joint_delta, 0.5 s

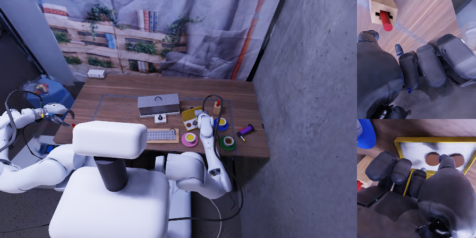R joints -57 -32 -8 -110 -60 -10 48, 552 -255 35, 2 5 -100, -96 28 -1, 41, tips -53 -138 241, -48 -187 240, -19 -135 144, 4 -133 147, 21 -137 140. L joints 90 65 -42 -77 27 -58 -23, 378 535 169, 4 9 -100, 100 -8 3, 39, tips -83 142 217, -83 190 217, -35 142 114, -14 141 109, 7 145 107. Camera -238 -211 1100, 60 6 -80, 10 -100 0

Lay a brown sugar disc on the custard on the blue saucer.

R506507487539499509472459t503495499i501503499 L500500500500500500500501t500500500i500500500m500500500
